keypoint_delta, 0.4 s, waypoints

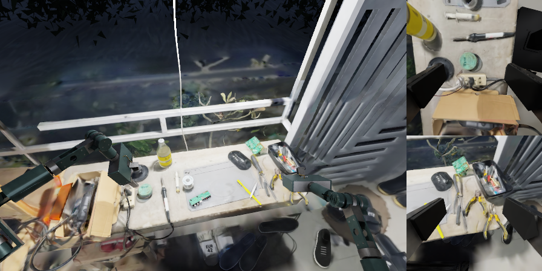R 404 753 491, -2 67 74, 100 1 2, 80. L -306 747 482, 26 96 6, 22 0 -98, 80. Base. Camera 935, 0 71 70, 100 0 0

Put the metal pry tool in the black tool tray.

R500500500 L500500500499500505500500496 B520495504
